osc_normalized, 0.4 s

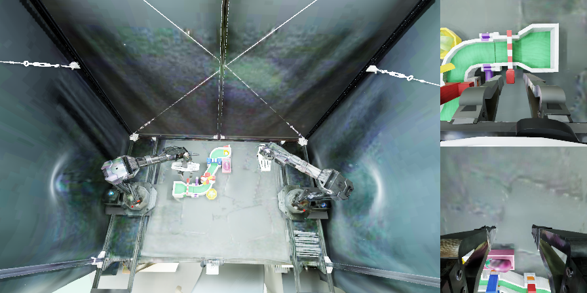R 182 -234 175, 1 1 -100, -100 0 -1, 39. L 112 185 109, -33 1 -94, 2 100 1, 29. Camera -234 9 1226, 45 -1 -90, 2 -100 2

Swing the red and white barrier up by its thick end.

[0.000, 0.000, 0.000, 0.000, 0.000, 0.000, -0.23, 0.127, 0.267, 0.155, -0.004, -0.005, 0.001, 0.11]
